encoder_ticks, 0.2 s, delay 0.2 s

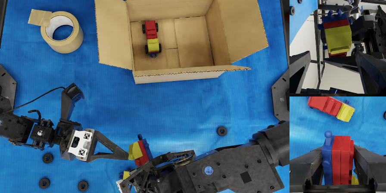R joints 23 19 -10 0 66 -90, -193 -7 162, -10 24 -97, -38 89 26, 28. L joints -26 1 54 -18 -49 -85, -149 55 172, -21 -97 -13, 5 -14 99, 52. Camera -135 11 681, 21 -2 -98, 1 -100 2
2307,2263,1937,2048,2799,1021,28,1757,2064,2659,1844,1486,1084,52

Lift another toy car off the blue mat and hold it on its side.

2305,2257,1939,2049,2796,1025,15,1791,2065,2535,1832,1732,1063,52
